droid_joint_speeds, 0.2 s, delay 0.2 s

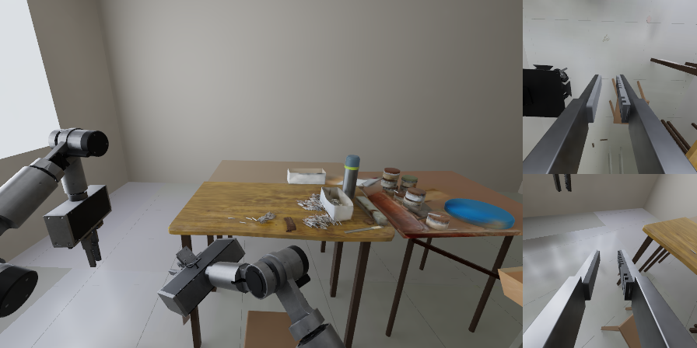R joints 151 -122 -108 -57 11 60 -23, 613 200 172, 61 65 -46, 78 -59 22, 19. L joints -166 -85 110 -46 -23 118 -106, 653 422 164, 1 0 -100, 100 6 1, 16. Torso joints 561. Base. Camera 128 1 588, 94 0 -34, 0 -100 1

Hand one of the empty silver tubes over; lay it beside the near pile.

[0.00, 0.00, 0.00, 0.00, 0.00, 0.00, 0.00, 0.80, 0.00, 0.00, 0.00, 0.00, 0.00, 0.00, 0.00, 0.84, 0.000, 0.047, -0.011, -0.02]
